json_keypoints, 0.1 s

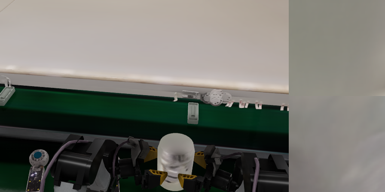R 467 -60 76, 36 93 1, 93 -36 -7, 93. L 468 27 76, 30 -95 -3, -95 -30 6, 87. Camera -306 -16 896, 81 10 -58, 13 -99 0
{"right": {"points": [423.7, -172.0, 75.8, 414.0, -39.7, 80.4, 519.6, -80.3, 72.4]}, "left": {"points": [431.9, 141.4, 79.9, 417.1, 10.9, 79.6, 518.8, 43.2, 73.2]}}

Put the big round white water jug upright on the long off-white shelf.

{"right": {"points": [421.3, -168.0, 98.1, 414.1, -38.3, 102.1, 508.2, -71.4, 100.2]}, "left": {"points": [427.9, 135.6, 103.2, 415.6, 6.8, 103.1, 508.6, 34.4, 101.2]}}
